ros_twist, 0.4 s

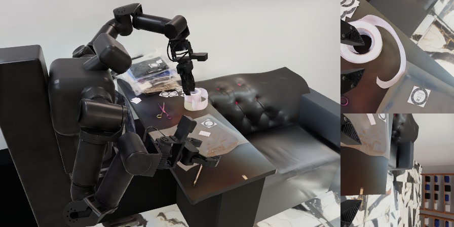R 373 -284 146, 86 26 -43, 28 -96 -2, 96. L 487 229 108, 18 -18 -97, -71 -71 0, 45. Camera -24 -1018 844, 26 80 -54, 95 -30 0

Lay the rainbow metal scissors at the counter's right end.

right_twist: {linear: {x: 0.024, y: 0.173, z: -0.029}, angular: {x: -0.18, y: 0.51, z: 0.11}}
right_gripper: {position: 0.069}
left_twist: {linear: {x: -0.045, y: 0.087, z: 0.120}, angular: {x: -0.16, y: -0.24, z: 0.23}}
left_gripper: {position: 0.045}
